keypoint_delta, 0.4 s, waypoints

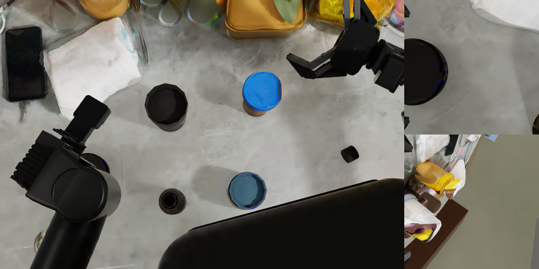R 149 638 298, -89 0 45, 37 -55 75, 107. L -239 864 77, 0 100 1, 86 1 -51, 107. Camera 899, 0 98 17, 100 0 0

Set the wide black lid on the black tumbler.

R498500500501501500500499499 L505525497498500495498502495
